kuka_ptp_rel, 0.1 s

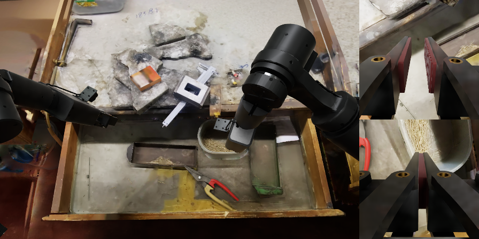R joints -32 70 58 -87 47 108 -11, 494 -132 8, 19 -3 -98, 93 -31 19, 0. L joints 35 88 -74 -95 -28 113 -30, 527 200 53, 30 -18 -94, -46 -89 2, 15. Camera 232 -34 656, 45 7 -89, 6 -100 -4

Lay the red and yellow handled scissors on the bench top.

R: PTP_REL {A1 -0.14, A2 0.23, A3 0.10, A4 0.07, A5 0.03, A6 0.00, A7 0.37}
R: GRIP(40.0)
L: GRIP(14.0)
